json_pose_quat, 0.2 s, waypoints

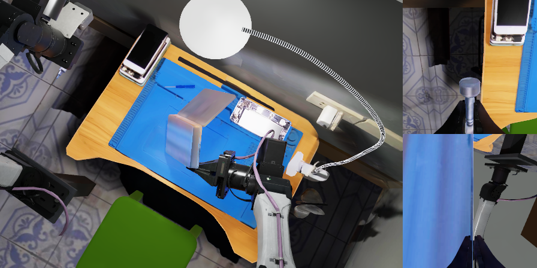R 258 -23 138, -34 92 -19, -89 -38 -26, 2. L 319 338 199, 19 2 -98, 6 -100 0, 6. Camera 226 -69 975, 13 8 -99, 55 -83 0
{"right": {"position": [0.258, -0.023, 0.138], "rotation": [0.430, -0.686, 0.354, 0.469], "gripper": 0.002}, "left": {"position": [0.319, 0.338, 0.199], "rotation": [0.005, -0.995, -0.031, -0.097], "gripper": 0.006}}

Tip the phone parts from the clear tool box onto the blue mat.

{"right": {"position": [0.247, -0.005, 0.182], "rotation": [0.401, -0.756, 0.337, 0.392], "gripper": 0.000}, "left": {"rotation": [0.005, -0.995, -0.032, -0.098], "gripper": 0.000}}
